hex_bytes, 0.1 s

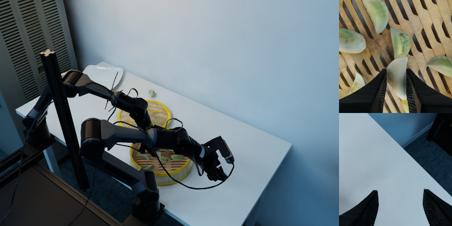R 171 814 689, 62 77 14, 23 -1 -97, 57. L -56 923 877, 26 97 -4, -42 7 -90, 23. Camera 978, 0 63 77, 100 0 0

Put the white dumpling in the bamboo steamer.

8008008008008008006D47FB7F98038008008009A3
